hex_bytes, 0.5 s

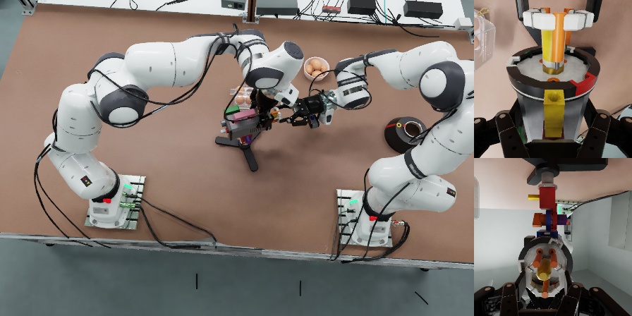R 176 1060 591, -95 -2 -30, 31 -2 -95, 56. L 81 1042 564, -25 96 -11, 32 -2 -95, 75. Camera 1276, 1 93 36, 100 -1 0

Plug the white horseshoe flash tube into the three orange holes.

8037FD80C800800800D2F8008008008008008009C2
